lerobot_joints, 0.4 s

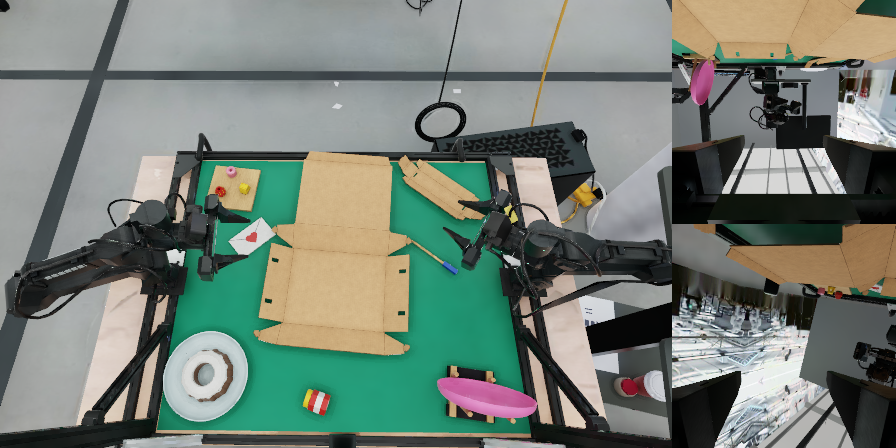R joints -2 10 11 -15 31 -6, 97 -255 193, 55 81 -19, -83 51 -22, 68. L joints 24 12 10 -9 21 5, 39 223 197, 4 -98 -18, 100 4 1, 80. Camera -284 9 1012, 40 1 -91, 1 -100 -1
{"right_j1.pos": -1.8, "right_j2.pos": 9.8, "right_j3.pos": 11.1, "right_j4.pos": -14.7, "right_j5.pos": 31.4, "right_j6.pos": -5.7, "right_grip.pos": 85, "left_j1.pos": 24.1, "left_j2.pos": 12.3, "left_j3.pos": 10.5, "left_j4.pos": -9.1, "left_j5.pos": 20.5, "left_j6.pos": 4.9, "left_grip.pos": 100}

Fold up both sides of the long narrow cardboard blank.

{"right_j1.pos": -6.9, "right_j2.pos": 15.9, "right_j3.pos": 13.6, "right_j4.pos": -19.2, "right_j5.pos": 29.6, "right_j6.pos": -3.4, "right_grip.pos": 76, "left_j1.pos": 17.8, "left_j2.pos": 17.5, "left_j3.pos": 12.8, "left_j4.pos": -14.4, "left_j5.pos": 15.1, "left_j6.pos": 6.4, "left_grip.pos": 100}
